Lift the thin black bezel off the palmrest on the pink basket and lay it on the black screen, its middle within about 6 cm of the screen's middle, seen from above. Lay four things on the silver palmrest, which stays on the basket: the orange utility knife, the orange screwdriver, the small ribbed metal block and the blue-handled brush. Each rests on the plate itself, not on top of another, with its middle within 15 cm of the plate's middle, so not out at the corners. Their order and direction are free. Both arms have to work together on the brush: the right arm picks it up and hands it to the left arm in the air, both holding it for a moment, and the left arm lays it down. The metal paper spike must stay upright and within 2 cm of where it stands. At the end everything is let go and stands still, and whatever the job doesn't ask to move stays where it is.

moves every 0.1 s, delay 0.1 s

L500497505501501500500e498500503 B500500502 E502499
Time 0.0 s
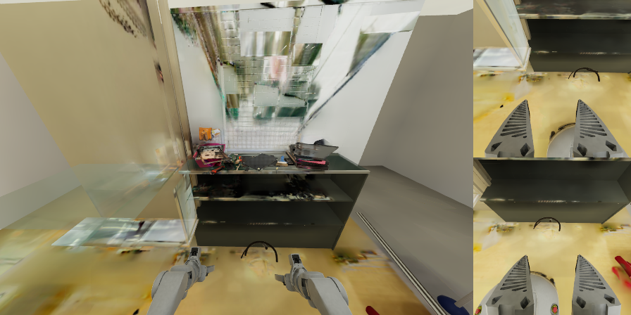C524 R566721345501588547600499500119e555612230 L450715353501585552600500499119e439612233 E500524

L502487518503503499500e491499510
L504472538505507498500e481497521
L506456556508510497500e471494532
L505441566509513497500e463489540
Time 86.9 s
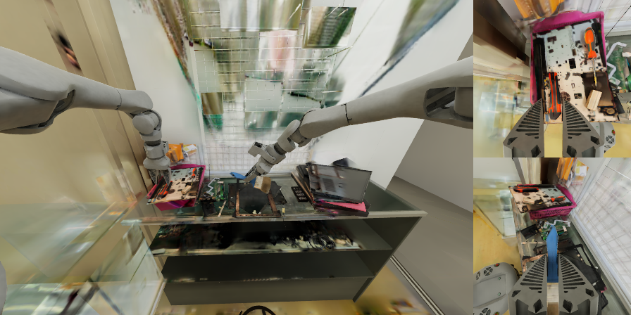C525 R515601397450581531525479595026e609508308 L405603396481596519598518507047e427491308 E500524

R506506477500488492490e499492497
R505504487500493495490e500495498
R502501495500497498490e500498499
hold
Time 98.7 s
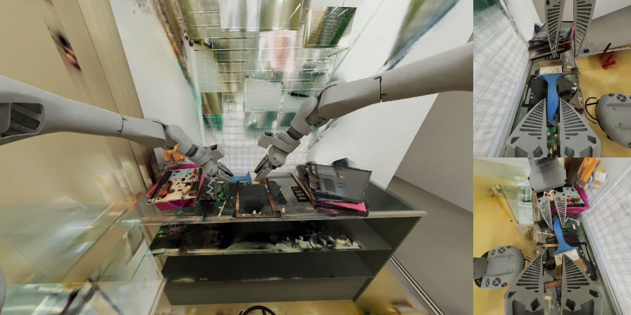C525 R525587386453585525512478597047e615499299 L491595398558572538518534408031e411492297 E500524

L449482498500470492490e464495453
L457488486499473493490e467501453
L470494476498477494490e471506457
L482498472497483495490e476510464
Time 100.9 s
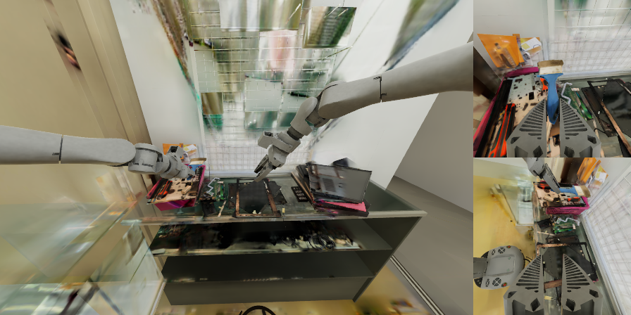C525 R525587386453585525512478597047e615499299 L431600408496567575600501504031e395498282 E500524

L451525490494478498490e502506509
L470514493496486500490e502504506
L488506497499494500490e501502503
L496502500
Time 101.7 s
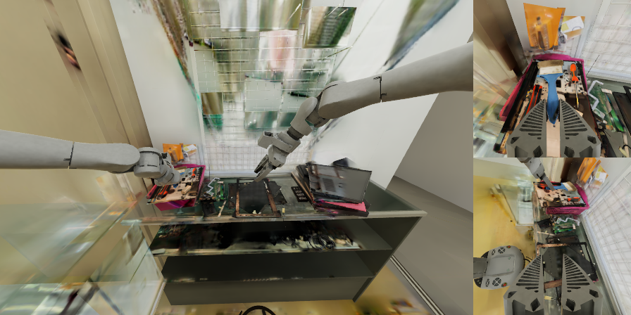C525 R525587386453585525512478597047e615499299 L418607404482571568597500526031e396500285 E500524

hold
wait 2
L501502505
L503504510
L502507511
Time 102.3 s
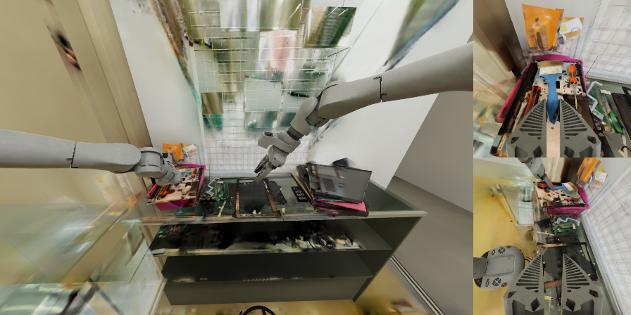C525 R525587386453585525512478597047e615499299 L419608407482571569597500525031e397500287 E500524

L501510510
L500513506
L499515502
L499512501
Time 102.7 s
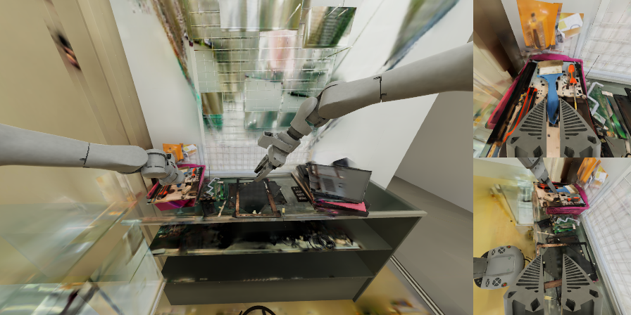C525 R525587386453585525512478597047e615499299 L420612409482571568597499526031e399500291 E500524

L499507501
L499503502
L498501502
L498500502500501501514
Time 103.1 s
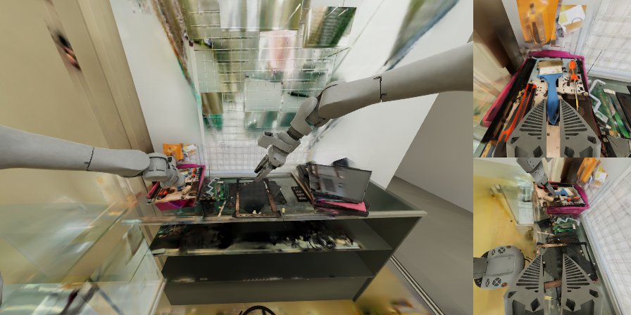C525 R525587386453585525512478597047e615499299 L420615409482571568597499526031e400501292 E500524

L498499502500500501514
L498499501500500501514
L498500500500500501505
L498500499
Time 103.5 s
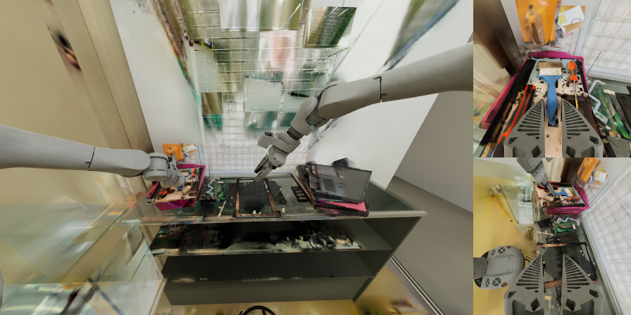C525 R525587386453585525512478597047e615499299 L420614410482571568597500525043e400501293 E500524

hold
hold
L500495500
L500489500
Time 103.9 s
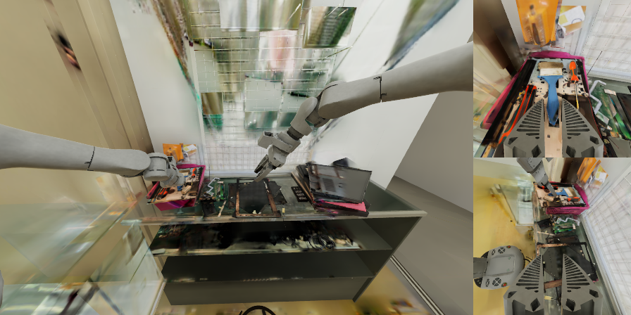C525 R525587386453585525512478597047e615499299 L419614410482571568597500526043e400501292 E500524

L501486499
L501486497
L502487494
L502488493
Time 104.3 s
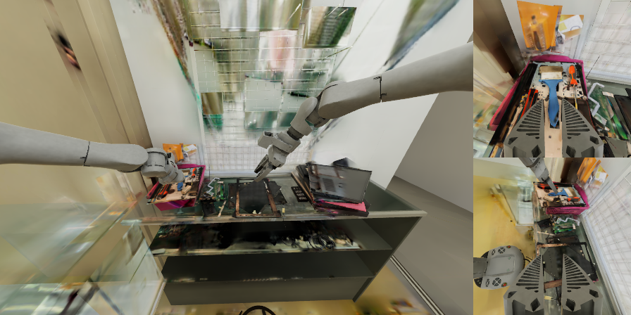C525 R525587386453585525512478597047e615499299 L419608409481571568597501525043e399499289 E500524

L502488492500500499540
L502489491500500499540
L503488490500500499525
L503488490500500500507
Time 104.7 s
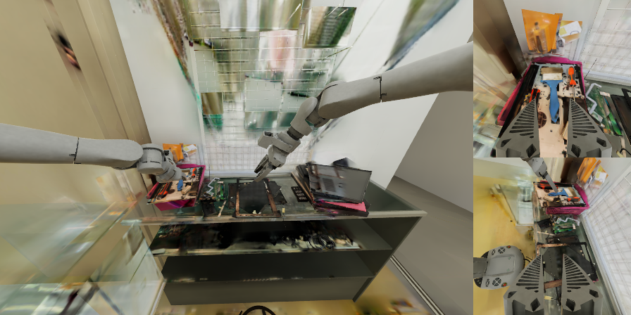C525 R525587386453585525512478597047e615499299 L419604406482571568597500526082e397498285 E500524

L502488490
L502489491
L502488491
L502488491
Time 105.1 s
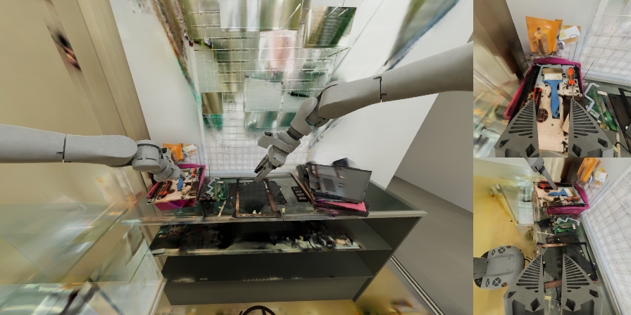C525 R525587386453585525512478597047e615499299 L419600402481571568597501526084e395497281 E500524

L502492494
L502497498
L502500499
L502500499
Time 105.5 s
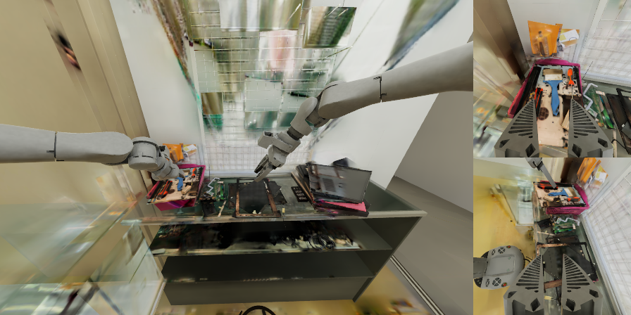C525 R525587386453585525512478597047e615499299 L419598401481570568597500526084e394497279 E500524

L502500499
L502500499
L502500499
hold
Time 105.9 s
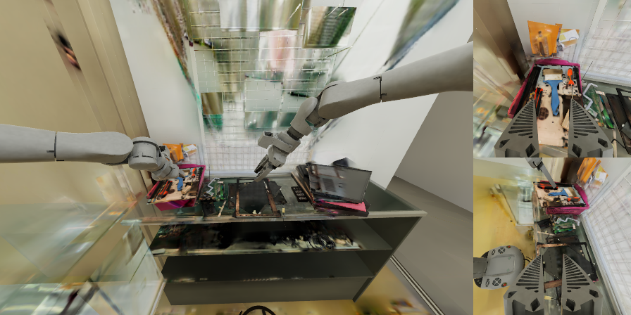C525 R525587386453585525512478597047e615499299 L420598401481570568597500526084e394497279 E500524

hold
hold
hold
hold
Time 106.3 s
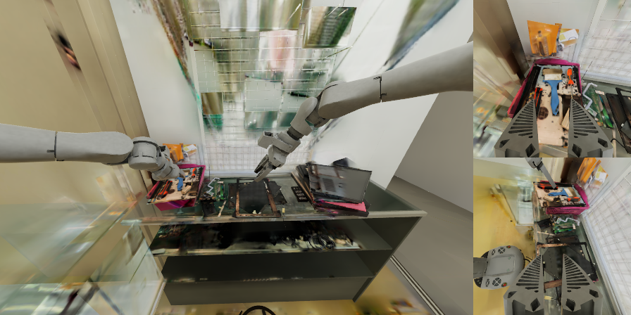C525 R525587386453585525512478597047e615499299 L420598401482571568597500526084e394497279 E500524

hold
hold
hold
hold
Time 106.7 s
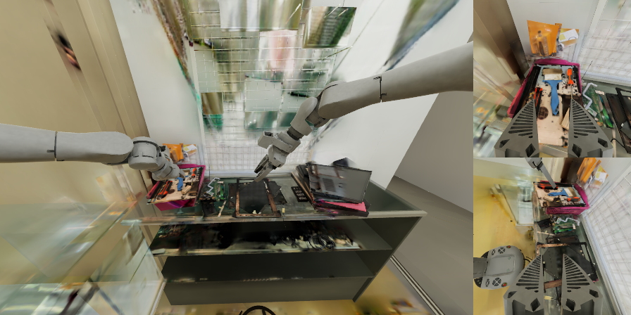C525 R525587386453585525512478597047e615499299 L420598401482571568597500526084e394497279 E500524

done
